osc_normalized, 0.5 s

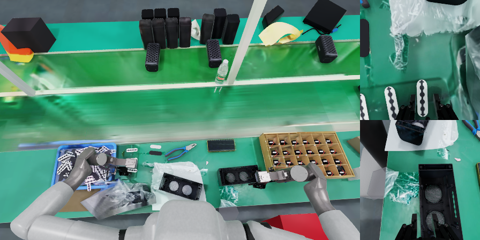R 215 -353 133, 1 58 -81, 100 2 3, 25. L 320 285 32, -7 -42 -91, -99 16 0, 31. Camera 79 15 1177, 43 -2 -90, -5 -100 0

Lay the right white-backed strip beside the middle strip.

[0.000, 0.000, 0.000, 0.000, 0.000, 0.000, 0.25, 0.092, -0.011, 0.350, 0.000, 0.000, 0.000, 0.10]
